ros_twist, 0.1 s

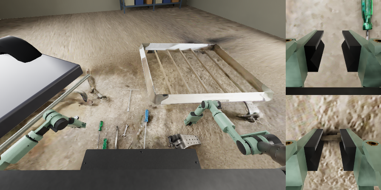R 605 -422 16, 10 0 -100, -1 -100 0, 21. L 517 447 145, 30 -1 -95, 0 -100 0, 22. Base. Camera 105 -1 957, 67 -1 -74, -1 -100 1

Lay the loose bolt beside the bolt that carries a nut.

right_twist: {linear: {x: 0.004, y: 0.026, z: 0.084}, angular: {x: 0.03, y: -0.01, z: 0.03}}
right_gripper: {position: 0.011}
left_twist: {linear: {x: 0.000, y: 0.000, z: 0.000}, angular: {x: 0.00, y: 0.00, z: 0.00}}
left_gripper: {position: 0.024}
cmd_vel: {linear: {x: 0.000, y: 0.000}, angular: {z: 0.00}}
